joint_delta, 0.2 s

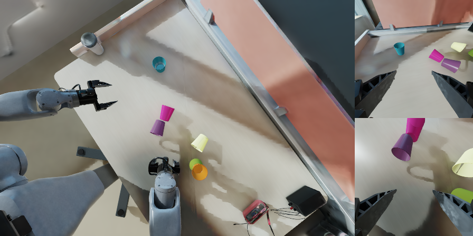R joints 12 -39 -41 -112 97 40 -5, 368 -114 117, 13 29 -95, 78 -62 -8, 82. L joints 162 -29 -131 -133 -64 19 7, 352 302 184, 78 -20 -60, -26 -97 0, 83. Camera 506 -28 997, 5 6 -100, 82 -57 0

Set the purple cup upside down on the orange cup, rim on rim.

R474407541541617521409501
